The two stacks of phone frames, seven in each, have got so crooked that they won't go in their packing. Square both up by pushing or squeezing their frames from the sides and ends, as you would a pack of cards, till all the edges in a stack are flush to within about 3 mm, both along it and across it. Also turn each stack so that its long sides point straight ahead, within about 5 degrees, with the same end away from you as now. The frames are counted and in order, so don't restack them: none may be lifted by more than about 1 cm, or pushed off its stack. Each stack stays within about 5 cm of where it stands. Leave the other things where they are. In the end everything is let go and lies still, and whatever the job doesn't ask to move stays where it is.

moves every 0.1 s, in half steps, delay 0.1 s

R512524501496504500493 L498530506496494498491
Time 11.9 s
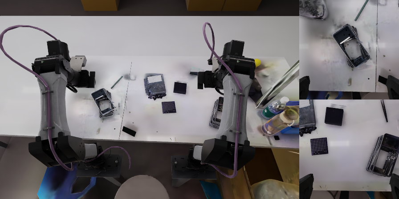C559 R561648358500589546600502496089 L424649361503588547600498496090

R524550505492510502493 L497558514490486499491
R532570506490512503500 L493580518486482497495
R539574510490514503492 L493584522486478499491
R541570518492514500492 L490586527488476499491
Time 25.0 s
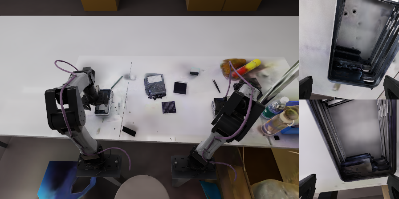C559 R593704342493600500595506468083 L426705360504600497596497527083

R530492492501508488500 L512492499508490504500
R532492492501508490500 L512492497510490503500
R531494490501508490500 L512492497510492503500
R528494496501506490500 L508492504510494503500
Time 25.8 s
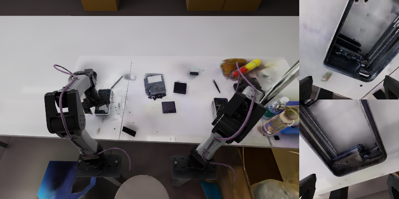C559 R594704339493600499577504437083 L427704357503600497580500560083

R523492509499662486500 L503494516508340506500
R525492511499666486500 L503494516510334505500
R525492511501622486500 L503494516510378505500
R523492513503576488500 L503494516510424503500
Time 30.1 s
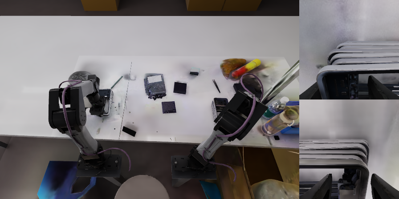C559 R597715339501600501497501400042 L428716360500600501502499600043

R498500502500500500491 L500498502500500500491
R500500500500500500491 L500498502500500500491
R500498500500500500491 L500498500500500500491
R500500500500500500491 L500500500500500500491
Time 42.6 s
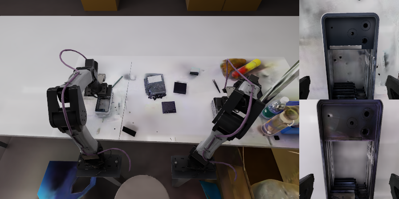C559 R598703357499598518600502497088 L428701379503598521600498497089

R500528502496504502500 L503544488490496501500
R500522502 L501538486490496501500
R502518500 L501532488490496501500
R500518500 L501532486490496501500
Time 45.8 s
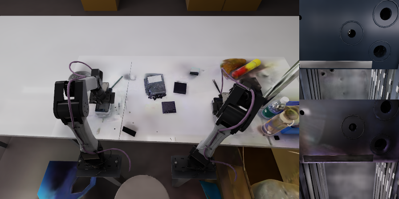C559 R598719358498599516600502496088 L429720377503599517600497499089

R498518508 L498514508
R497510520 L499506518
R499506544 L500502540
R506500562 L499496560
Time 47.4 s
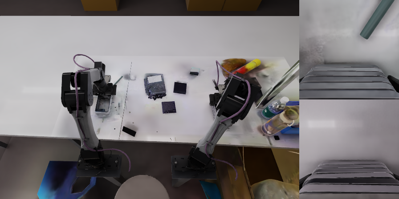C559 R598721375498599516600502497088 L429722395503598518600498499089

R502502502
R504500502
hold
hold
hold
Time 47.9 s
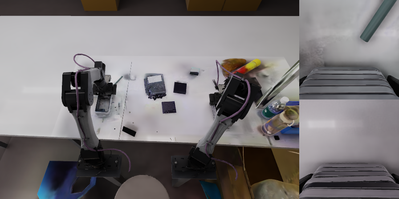C559 R598721375499599516600502496088 L429722395503598518600498499089

hold
hold
hold
hold
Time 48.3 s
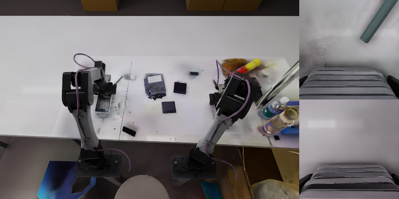C559 R598722375498599516600502496088 L429722395503598517600497499089

hold
hold
R500500500500500500481 L500500500500502500481
R500500500500500500481 L500500500500502500481
R500500500500500500489 L500500500500502500489
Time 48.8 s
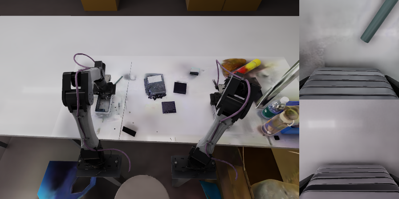C559 R598721375498599516600502496080 L429722395502598517600498499081

R500500500500500500490 L502500500500502500490
R500500500500500500490 L500500500500502500490
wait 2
R500500500500500500514 L500500500500500500514
R500500500500500500509 L500500500500500500509
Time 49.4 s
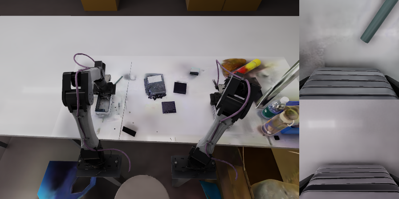C559 R598722375498599516600502496085 L429722395502598517600498499085

R500500500500500500508 L500500500500500500507
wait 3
R501496490 L497494490
R503490478 L495490478
R501490456 L495490456
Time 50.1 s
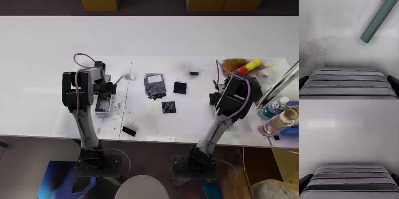C559 R598722375498599516600502496088 L429722395502599517600498499089

R498488434 L494486434
R497484418 L495482420
R497482414 L495482418
R497484418506496498500 L494484422508500500500
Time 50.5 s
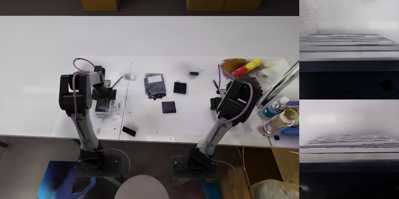C559 R598722363497599512600504493088 L429722381502599513600498498089

R495486422508494498500 L494484426510498499500
R497486450510494497500 L491486452510498499500
R496490458510492497500 L492488460510498499500
R496490464510492497500 L492490466510498499500
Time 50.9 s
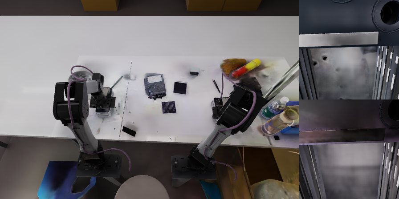C559 R598721351498599513600503493088 L429722370502599514600498497089

R492492460508494498500 L493492456508498500500
R494490472508494498500 L494490472508498500500
R495492480508494498500 L493490478508496500500
R495492482508494498500 L493492482508496500500
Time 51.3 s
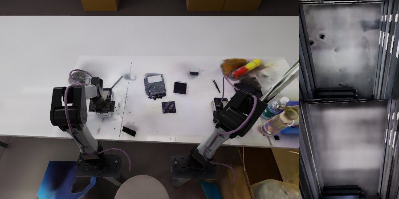C559 R597721346498599513600503494088 L429722365502599514600498497089

R493494478508496500500 L493494476506496500500
R493494478508496500500 L493494478506498500500
R493492484508496500500 L493494484506498500500
R493494486508496500500 L493494484506498500500
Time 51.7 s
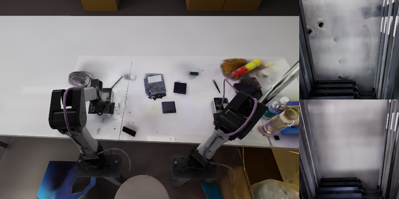C559 R597722342498599513600503494088 L429722362502599514600498497089

R491494486508496500500 L493496482506496500500
R491496484506496500500 L493496482506496500500
R491494490506496500500 L493496486506496498500
R492494496506496500500 L494494494506496500500
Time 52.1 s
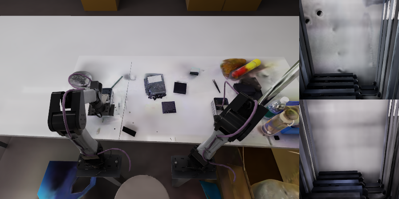C559 R597722340498599513600503494088 L429723359502599514600498497089

R492492498508496500500 L494492498508498500500
R492492498508496500500 L496492498508498500500
R492492498506496500500 L496492498506498500500
R492492500506496500500 L496492498506498498500
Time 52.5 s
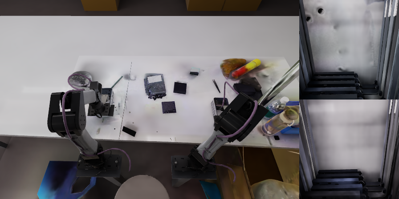C559 R597722340498599514600503494088 L429722359502599515600498497089

R494494500506496500500 L496494498
R496498500
hold
hold
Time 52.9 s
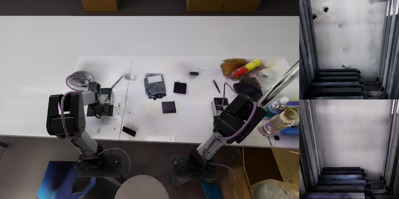C559 R596721340498599516600503496088 L428722359502599517600498498089

hold
R500500500500502500481 L500500500500500500481
R500500500500502500481 L500500500500500500481
R500500498498502500489 L500500500500498500489
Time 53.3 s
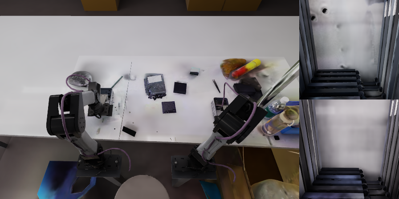C559 R596721340498599517600503496080 L428722359503598517600497498081

R500500498498502500490 L500500500500498500490
R500500500498502500490 L500500500500498500490
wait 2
R500500498498502500514 L500500500500500502514
R500500498498502500509 L500500500500500502510
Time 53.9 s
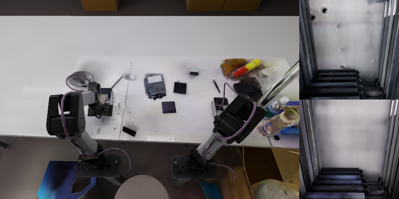C559 R596721340498599517600503496085 L428722359503598517600497498085

R500500498498500500508 L500500500500500500508
hold
hold
hold
hold
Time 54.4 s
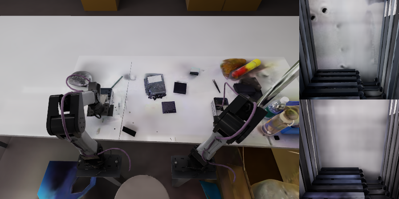C559 R597721340498599516600503496088 L428722359503598517600497498089

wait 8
R502492498 L500492496
R500484494 L500484492
R497472490 L499472488
R495458490 L501464484
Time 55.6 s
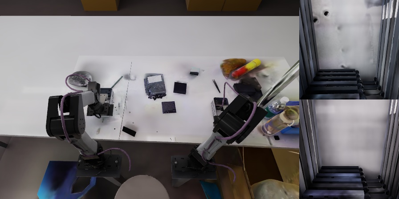C559 R596720339497599515600503497088 L428719359503598519600498498089

R497444490 L501456484
R496438492 L501446486
R494432494 L502434494
R490428495 L502424498
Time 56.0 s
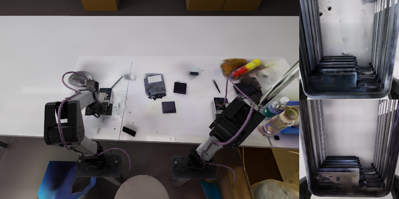C559 R597711339499599517600501497088 L429712357503598519600498498089

R482418501 L510416503
R474412507 L516412507492500500500
R457424523 L535426518492500500500
R442440535496504506500 L550440527492500500500
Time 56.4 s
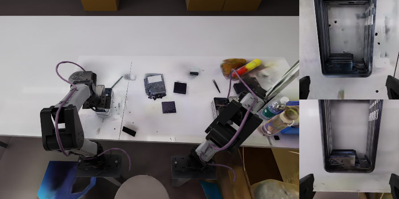C559 R596698342500598518600500498088 L431698362503598522600497498089

R438458534496506506500 L552462525490498501500
R436472536496508504500 L554482531488496501500
R438480538498510502500 L556492533488494503500
R440484542500510502500 L556496537490494503500
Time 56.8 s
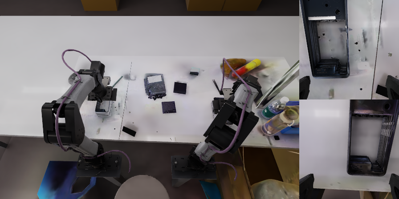C559 R585693349497599516600502501088 L440692368504598520600497496089

R462486530500512500500 L540498528494494502500
R471490526502512500500 L529500524494494502500
R475494523500512500500 L525504521494496502500
R471498524500508500500 L527504524496498504500
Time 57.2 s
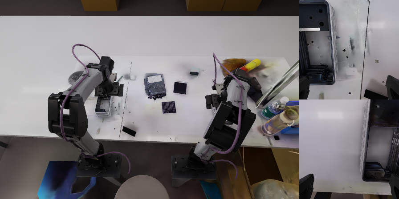C559 R579691354498599516600503499088 L447691372504598518600496498089

R475498523500508500500 L527506520
R481502519500508500500 L521504519
R487504517500508500500 L517504517
R487504517500506500500 L515504517
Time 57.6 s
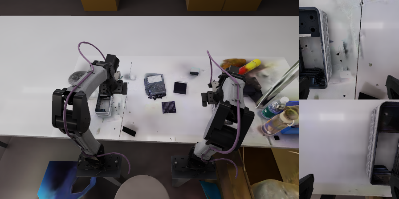C559 R575691356498599516600503498088 L451691375504598519600496498089

R489502519 L515506515
R487502521 L515506515
R491502517 L513506513
R495502512 L509506510
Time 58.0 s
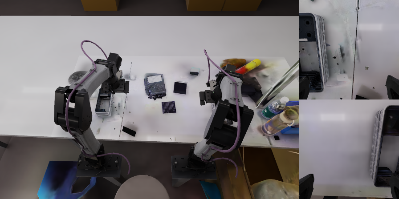C559 R573691358498599516600503497088 L453691377504598519600496498089

R499502510 L504506506
R501502510 L502506504
R501504510 L500506504
R500504508 L500506504
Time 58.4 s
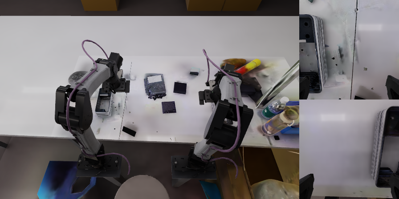C559 R572691358498599515600503496088 L453691377504598519600496499089

R500502508 L500506504
R502500506 L502506504
R502500506 L502504500
hold
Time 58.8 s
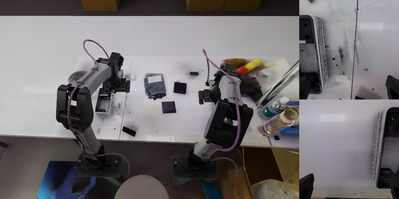C559 R573691359498599516600502496088 L454692377503598518600498498089

hold
hold
hold
hold
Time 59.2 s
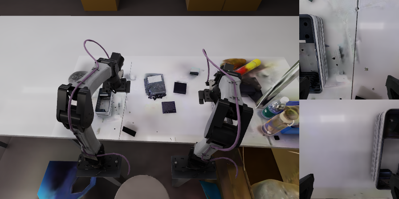C559 R573691359499599516600502495088 L454692377502598517600498498089

hold
hold
hold
hold
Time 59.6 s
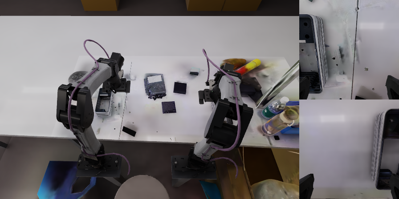C559 R573691359499599516600502495088 L454692377502598517600498498089

hold
hold
hold
hold
